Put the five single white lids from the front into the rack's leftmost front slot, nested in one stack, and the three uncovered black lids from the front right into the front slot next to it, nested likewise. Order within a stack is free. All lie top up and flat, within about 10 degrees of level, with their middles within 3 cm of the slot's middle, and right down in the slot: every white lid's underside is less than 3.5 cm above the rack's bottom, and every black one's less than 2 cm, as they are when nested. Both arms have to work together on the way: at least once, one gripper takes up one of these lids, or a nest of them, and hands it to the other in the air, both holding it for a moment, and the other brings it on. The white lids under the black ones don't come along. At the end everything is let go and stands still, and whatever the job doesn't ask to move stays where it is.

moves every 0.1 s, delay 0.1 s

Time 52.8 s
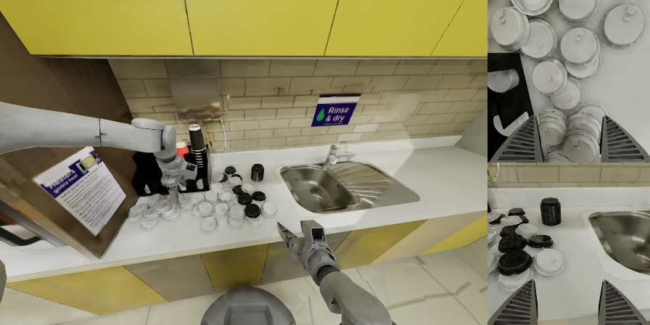C536 R547638330497553585600499505088e553580175 L429636363487598517495516401087e397509294 E500536

L560530459497504500500
L556530459497504500500
L551530459497504500500
L536523468497503500500
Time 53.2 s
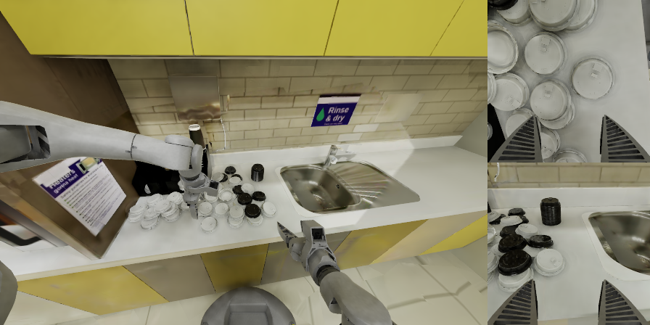C536 R547638330497553585600499505088e553580175 L451646350488598516491514402087e404516303 E500536

L523517476497502501500
L512508489
L505504494
L502501498
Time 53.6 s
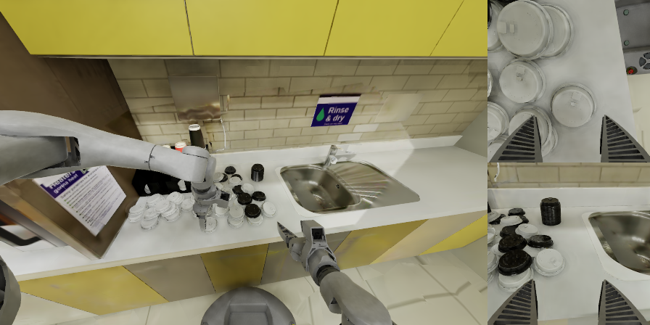C536 R547638330497553585600499505088e553580175 L457650344487598513489512401087e409521307 E500536

L501500499
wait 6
L501506500
L502512500
L501516499
L502517500
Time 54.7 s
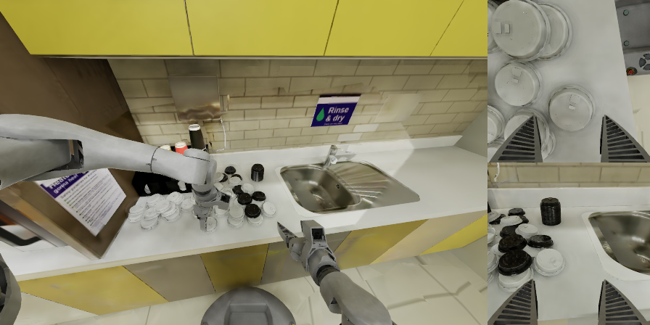C536 R547638330497553585600499505088e553580175 L457654343487598513489512401087e409524308 E500536

L502516500
L502514500
L501511501e504500502
L501510501e504498502
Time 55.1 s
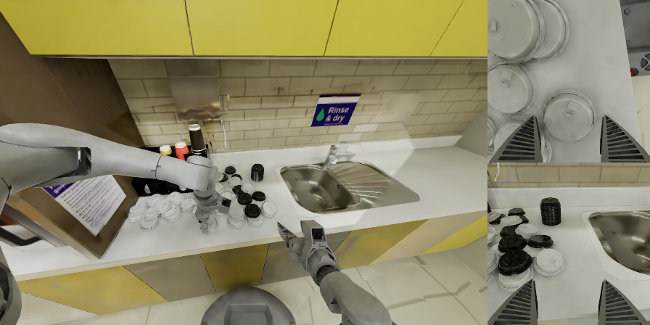C536 R547638330497553585600499505088e553580175 L457659343487598513489511401087e410527309 E500536

L500505502501500499495
L500501501500500499495
L500501498499500500492e503494502
L500501499500500500492e505493503
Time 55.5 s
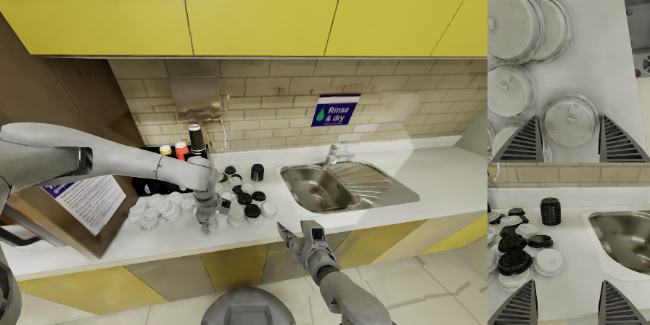C536 R547638330497553585600499505088e553580175 L457661342488598512490511401080e411526309 E500536

L501499504501501500492
L500499502500501500492
L500500500500500500492
L499500501500500500492
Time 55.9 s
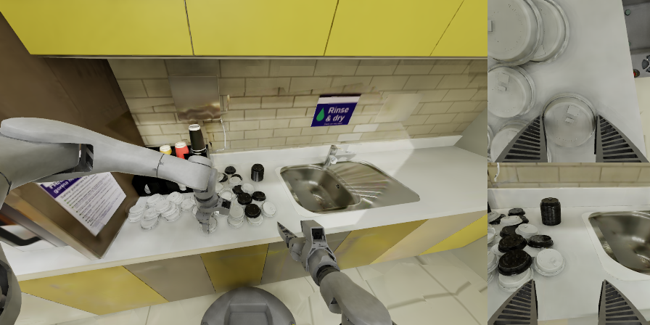C536 R547638330497553585600499505088e553580175 L458660343488598513489512401068e412525309 E500536

L499501500500500500492
L500500499500500500495
L501500499500500500495
L500500499500500500506
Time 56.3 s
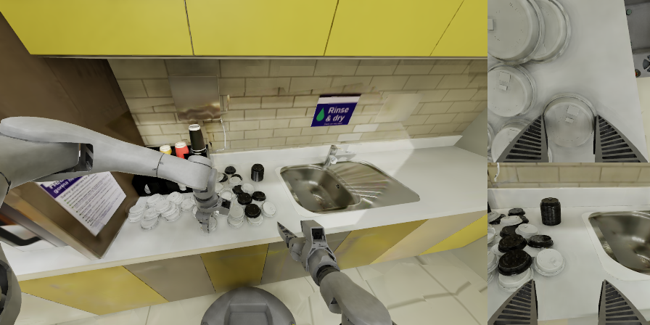C536 R547638330497553585600499505088e553580175 L458661344488598514489512401067e412524309 E500536

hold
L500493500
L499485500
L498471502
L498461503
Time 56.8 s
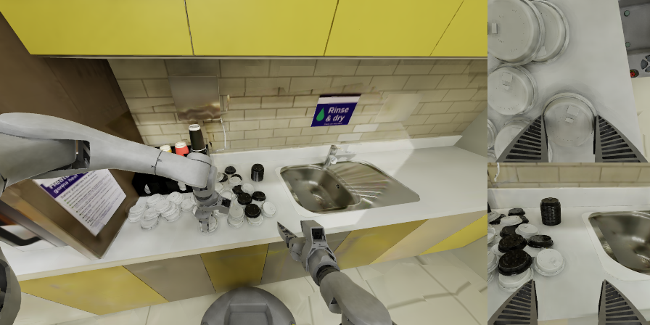C536 R547638330497553585600499505088e553580175 L458655343488598513489511401067e411520308 E500536

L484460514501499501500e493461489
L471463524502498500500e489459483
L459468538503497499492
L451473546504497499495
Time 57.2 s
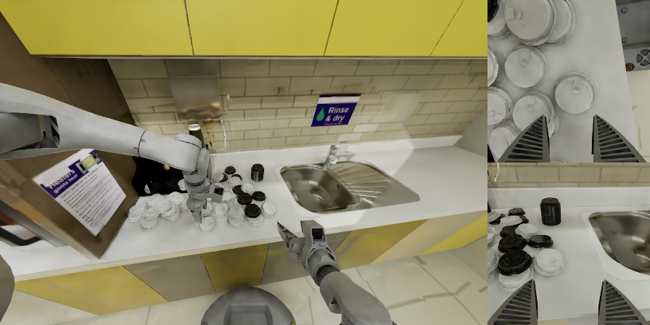C536 R547638330497553585600499505088e553580175 L447643349487598512491511401059e407508303 E500536

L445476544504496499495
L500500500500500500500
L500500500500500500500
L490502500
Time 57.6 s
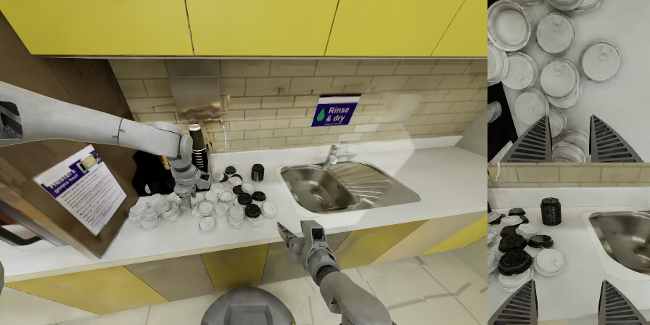C536 R547638330497553585600499504088e553580175 L438640355487598513492512401054e403503298 E500536

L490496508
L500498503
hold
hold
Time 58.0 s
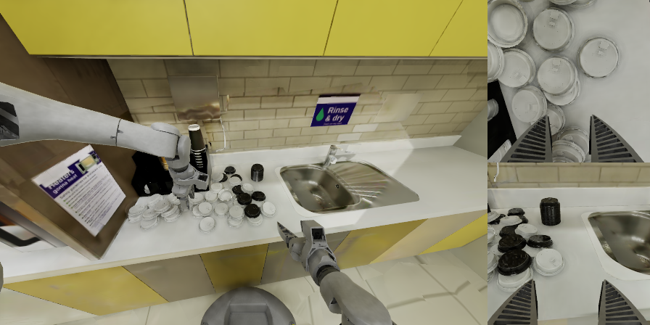C536 R547638330497553585600499505088e553580175 L435639357487598514493513401054e403503298 E500536

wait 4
L505503497500502500534
L510506494500504500534
L523513485500510500519
L533519478499514500500
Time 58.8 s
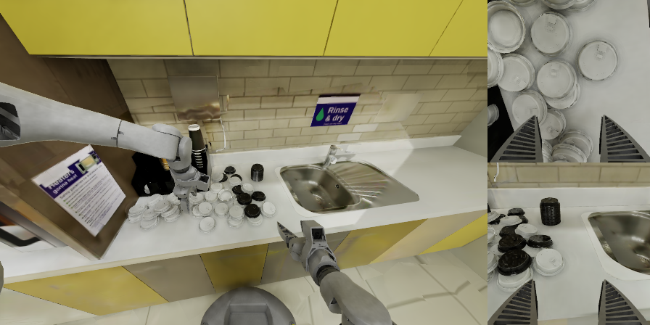C536 R547638330497553585600499505088e553580175 L440640355488598516487514402086e404504299 E500536

L537523473499515500500
L538523474499515500500
L527517479499511500500
L517511487499507500500
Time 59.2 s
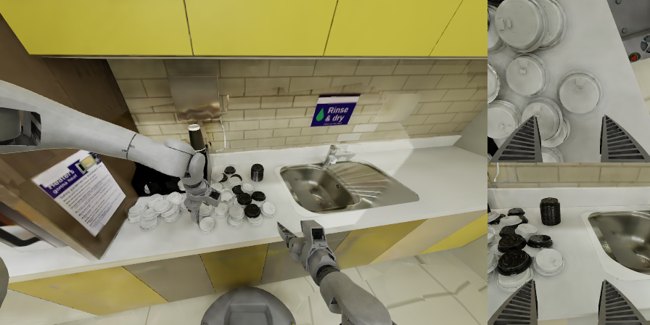C536 R547638330497553585600499505088e553580175 L453648346491598516468513406087e407507303 E500536

L508506494500503500500
L503503497
hold
hold
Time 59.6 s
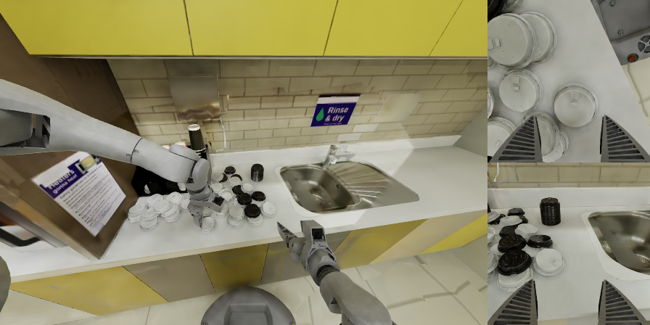C536 R547638330497553585600499505088e553580175 L455649345492598516465513407087e409508305 E500536

hold
L500506499
L501513498
L501517498
L500518498
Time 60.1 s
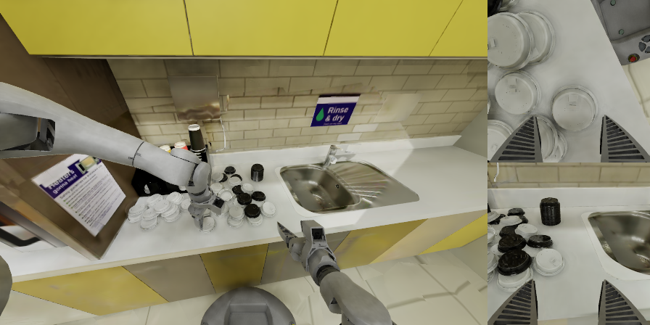C536 R547638330497553585600499505088e553580175 L456654344492598517465513407087e409511306 E500536

L500516498
L500513499
L500511500
L500510500
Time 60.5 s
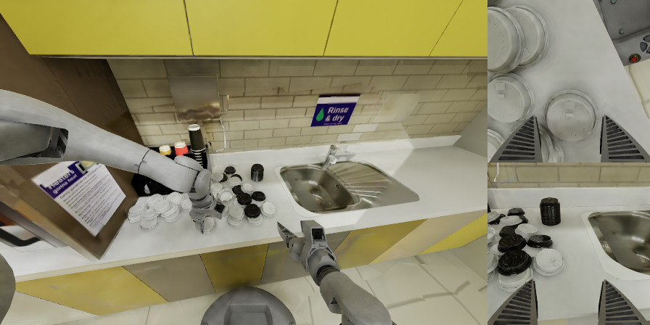C536 R547638330497553585600499505088e553580175 L455659344492598517466513407087e411515307 E500536

L501506500500500501495
L501502501500500501495
L500500501500500500492
L499500499499500500492
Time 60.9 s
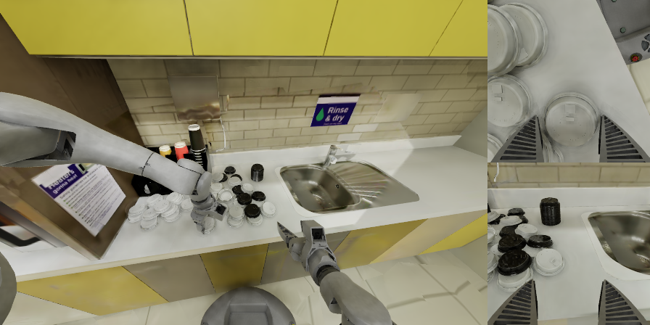C536 R547638330497553585600499505088e553580175 L456660344491598517465513407080e412516308 E500536

L500501499499500500492
L500500500500500500492
L500500499500500500492
L500500499500500500492
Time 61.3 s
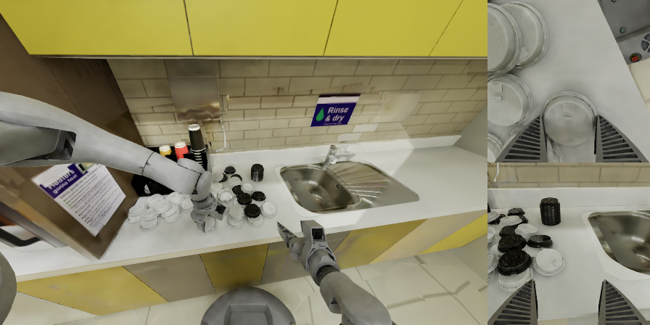C536 R547638330497553585600499505088e553580175 L456660344491598517465513407069e412516308 E500536

L500501499500500500492
L500501499500500500495
L500500499500500500495
L499500499500500500506
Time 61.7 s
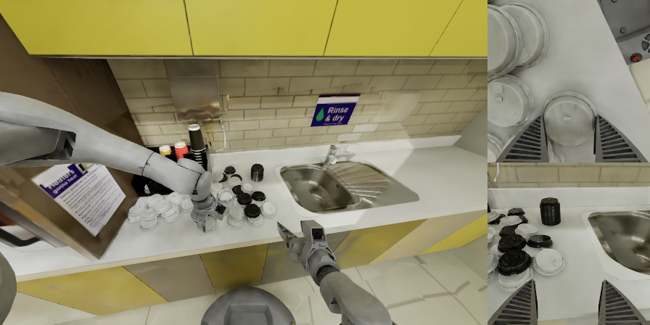C536 R547638330497553585600499505088e553580175 L456660344491598517465513407068e411516308 E500536

hold
hold
hold
L501496498
L503491496
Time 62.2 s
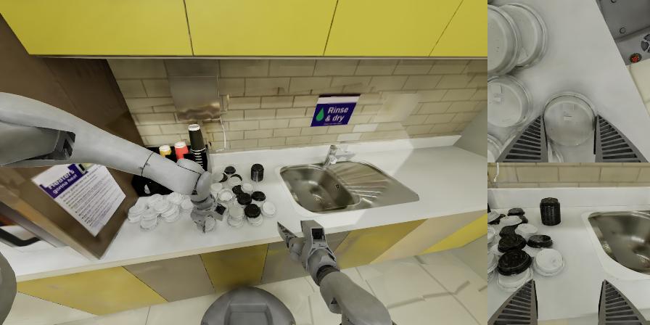C536 R547638330497553585600499505088e553580175 L456660343491598517465513407068e411515308 E500536

L503485497
L503481499
L502476501
L502473502
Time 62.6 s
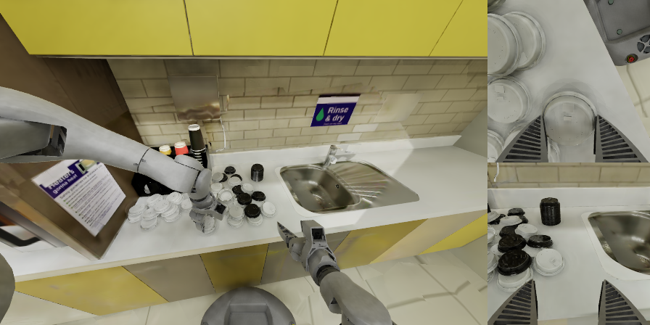C536 R547638330497553585600499505088e553580175 L456654341491598516465512407068e410511306 E500536

L498468506
L494464509501499500500
L475470523501496499500
L458476536502494499500
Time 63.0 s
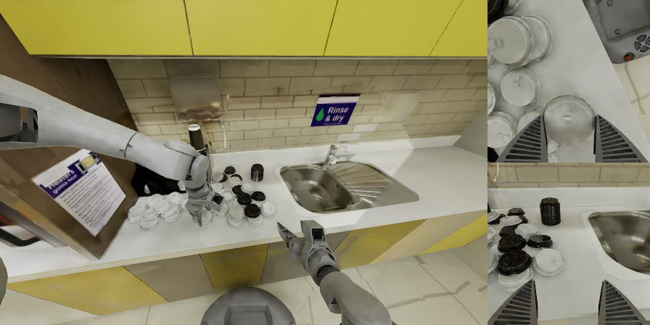C536 R547638330497553585600499505088e553580175 L451643344490598515467511406068e406504301 E500536

L447478546503492499500
L444479547503492499500
L440481543503491499500
L437483538503491499500e479506479
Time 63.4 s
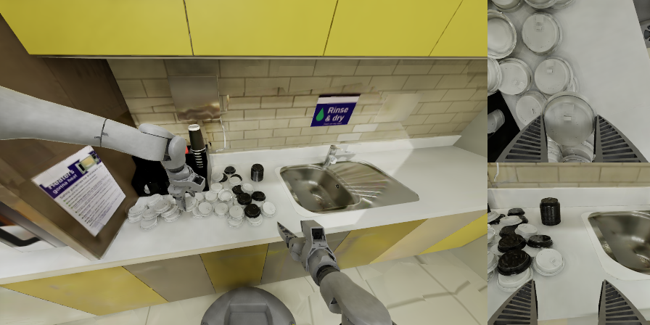C536 R547638330497553585600499505088e553580175 L428636361489598517479514403068e398501292 E500536

L434485532503492499500e478509479
L432488526502492499500
L429489522502492499500
L427489521502492499500
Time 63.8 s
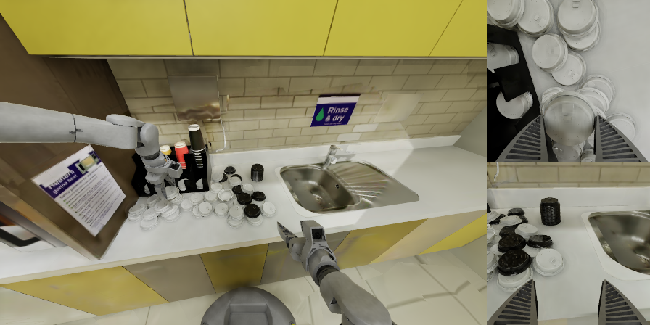C536 R547638330497553585600499505088e553580175 L400631372487597519490517402068e392503286 E500536

L427490519502492499500
L428491519502492500500
L434492523503493500500
L441494527504494500500
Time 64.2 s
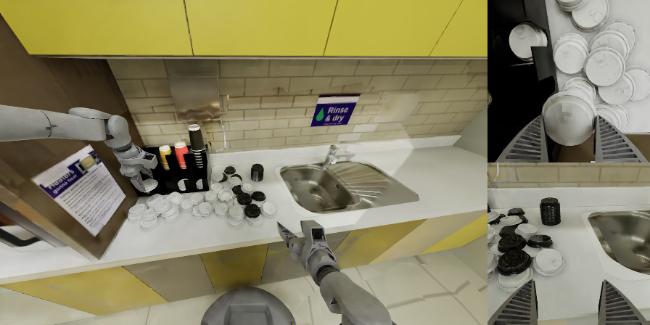C536 R547638330497553585600499505088e553580175 L371627380486597521502521402068e392506287 E500536

L461498542506498500500
L478502553508501501500
L491506542506502501500e520523528
L497507526504502501500
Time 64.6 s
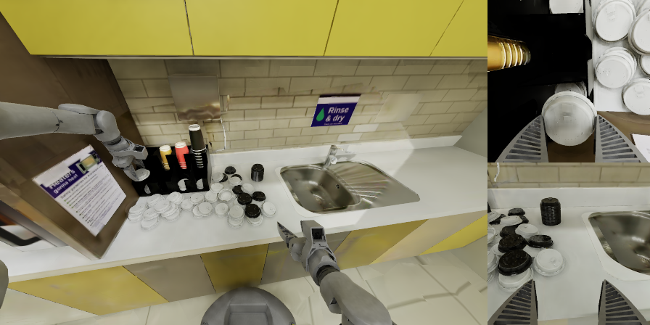C536 R547638330497553585600499505088e553580175 L359624400485594531504532405068e398511297 E500536

L498509508
L500503502
L502500502
L502499502
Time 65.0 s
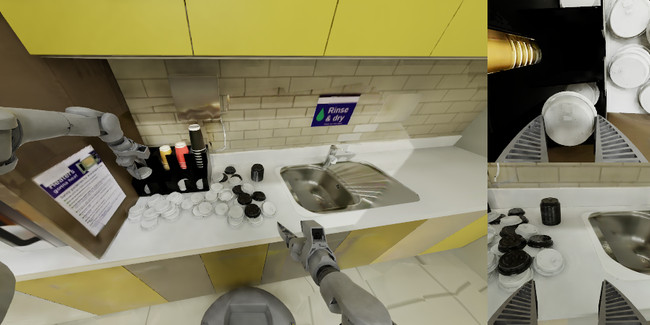C536 R547638330497553585600499505088e553580175 L358627401484593532503533406068e400515300 E500536

L502499502
L502499501
hold
hold
hold
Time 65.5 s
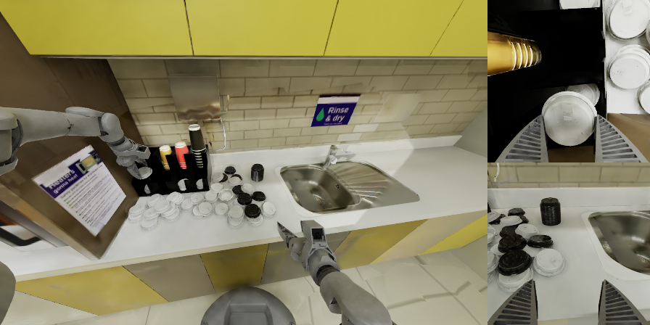C536 R547638330497553585600499505088e553580175 L359627401484593532503533406068e400515300 E500536

hold
L500507501
L499515500502500500500
L499532498503500500500
L496545494504499500500
L496544492503499500500
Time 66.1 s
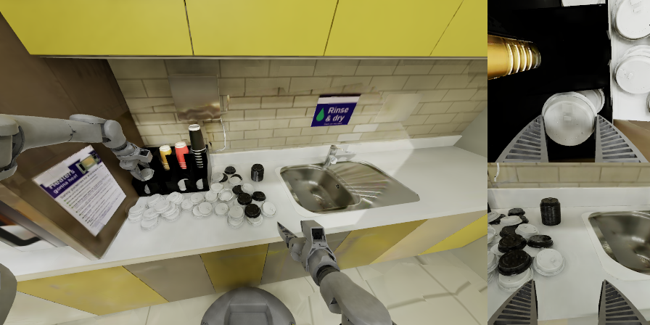C536 R547638330497553585600499505088e553580175 L359636403485591538502539408068e399519299 E500536

L496536491502499501500
L497527495
L497522496
L498518498
